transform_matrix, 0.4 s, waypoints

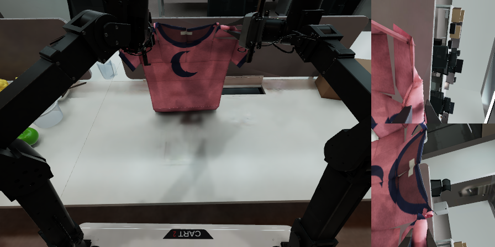R 497 -120 421, 47 88 -10, 30 -5 95, 12. L 483 121 424, 95 7 -30, 30 8 95, 11. Camera -50 0 621, 66 1 -75, 1 -100 0
right matrix: -0.832 0.296 0.469 0.497 0.478 -0.047 0.877 -0.120 0.282 0.954 -0.102 0.421; gripper: 0.012
left matrix: -0.088 0.296 0.951 0.483 0.995 0.076 0.069 0.121 -0.052 0.952 -0.301 0.424; gripper: 0.011

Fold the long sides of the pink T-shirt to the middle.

right matrix: -0.752 0.514 0.413 0.453 0.474 -0.015 0.880 -0.122 0.459 0.858 -0.232 0.370; gripper: 0.000
left matrix: -0.086 0.451 0.888 0.441 0.996 0.063 0.065 0.119 -0.027 0.890 -0.455 0.371; gripper: 0.000
